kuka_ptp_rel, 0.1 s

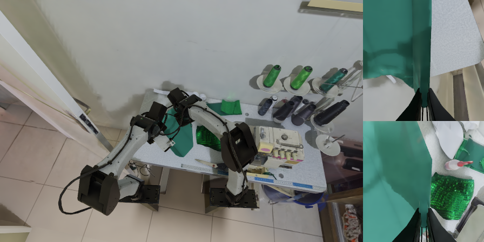R joints 39 107 87 -56 15 8, 342 0 215, 33 -6 -94, 44 -87 21, 8. L joints -21 71 54 -54 -8 112, 255 145 233, 35 1 -94, -69 67 -26, 8. Camera -124 22 1047, 48 1 -88, 4 -100 1

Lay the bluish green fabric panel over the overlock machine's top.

R: PTP_REL {A1 -1.58, A2 -2.80, A3 -0.05, A4 -2.16, A5 0.64, A6 -0.29}
R: GRIP(0.0)
L: PTP_REL {A1 -3.11, A2 0.35, A3 2.81, A4 -1.04, A5 -0.82, A6 -1.42}
L: GRIP(0.0)
